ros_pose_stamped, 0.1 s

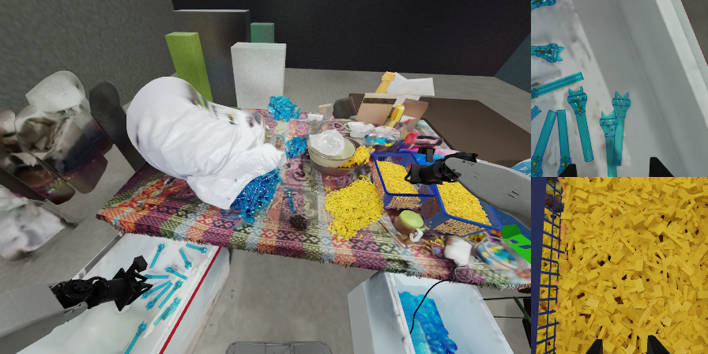R 666 -532 179, 55 -9 -83, -17 -99 -1, 21. L 326 481 1, 35 -31 -88, -66 -75 0, 35. Base. Camera 161 59 715, 69 0 -72, 0 -100 0
right_pose: {position: {x: 0.6657, y: -0.5320, z: 0.1789}, orientation: {x: 0.954, y: -0.082, z: 0.288, w: 0.021}}
right_gripper: {position: 0.0211}
left_pose: {position: {x: 0.3260, y: 0.4812, z: 0.0009}, orientation: {x: 0.907, y: -0.343, z: 0.227, w: 0.086}}
left_gripper: {position: 0.0346}
base: {forward: 0.0000, left: 0.0000, turn_left: 0.000}

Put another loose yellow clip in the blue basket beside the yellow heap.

right_pose: {position: {x: 0.6432, y: -0.5339, z: 0.1949}, orientation: {x: 0.951, y: -0.080, z: 0.297, w: 0.027}}
right_gripper: {position: 0.0217}
left_gripper: {position: 0.0355}
base: {forward: 0.0000, left: 0.0000, turn_left: -0.001}
